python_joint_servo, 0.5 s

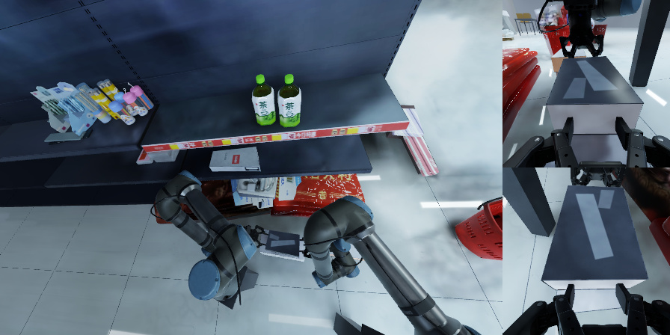R joints -42 -180 -113 45 121 -51, 302 36 247, -15 62 -77, 97 25 0, 61. L joints -23 -183 -119 -33 62 169, 258 248 240, 12 -93 -35, -99 -12 -2, 61. Camera 121 39 1493, 42 35 -84, 38 -90 -19
right.servo_j([-0.739, -3.143, -1.964, 0.792, 2.119, -0.883])
right.gripper.move(0.061)
left.servo_j([-0.398, -3.187, -2.081, -0.577, 1.075, 2.942])
left.gripper.move(0.061)

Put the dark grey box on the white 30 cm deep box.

right.servo_j([-0.721, -3.169, -1.925, 0.796, 2.119, -0.870])
right.gripper.move(0.060)
left.servo_j([-0.375, -3.212, -2.048, -0.601, 1.096, 2.954])
left.gripper.move(0.060)
